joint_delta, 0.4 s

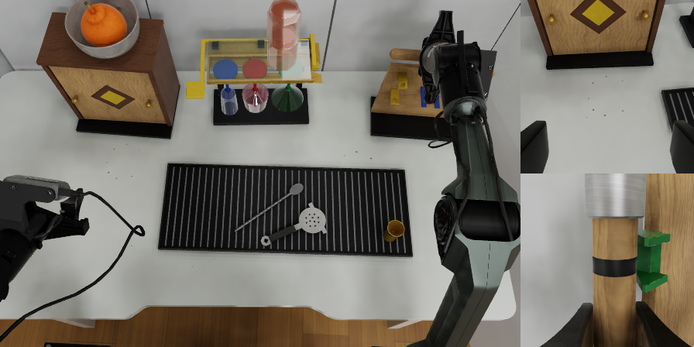R joints -3 120 -111 -12 44 100, 574 -372 231, 63 -17 -76, -76 7 -65, 22. L joints 12 49 -29 -35 24 43, 275 303 258, 81 -11 -57, -14 -99 -1, 69. Camera -2 -38 1001, 39 0 -92, 0 -100 0

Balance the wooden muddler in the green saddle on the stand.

R499498506501495498518 L500500500500500500501
